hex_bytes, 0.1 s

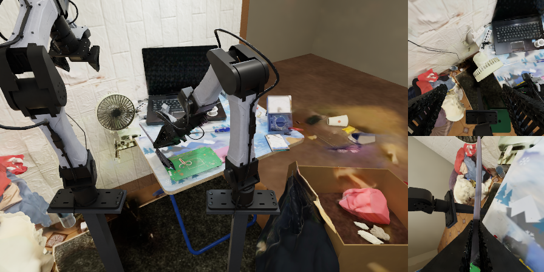R -162 555 717, -81 56 -19, 33 70 64, 11. L -385 308 797, 0 88 47, 100 0 -1, 94. Camera 625, 0 59 81, 100 0 0

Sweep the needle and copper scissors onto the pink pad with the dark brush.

7F68337BF800800800FFF800800800800800800000
